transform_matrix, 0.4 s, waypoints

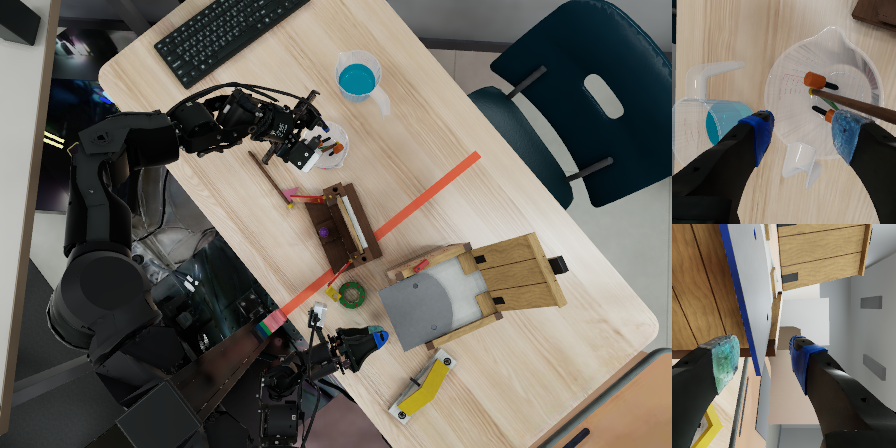R 232 -138 153, 96 -26 -5, 3 -9 100, 32. L 367 219 118, 48 -39 -79, -88 -14 -46, 39. Camera 251 21 1074, 4 5 -100, 78 -62 0
right matrix: 0.262 0.029 0.965 0.232 0.962 -0.091 -0.258 -0.138 0.080 0.995 -0.052 0.153; gripper: 0.032
left matrix: -0.070 -0.876 0.477 0.367 -0.909 -0.140 -0.392 0.219 0.410 -0.461 -0.787 0.118; gripper: 0.039

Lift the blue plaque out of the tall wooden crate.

right matrix: 0.205 0.001 0.979 0.232 0.979 0.001 -0.205 -0.130 -0.001 1.000 -0.001 0.137
left gripper: 0.040
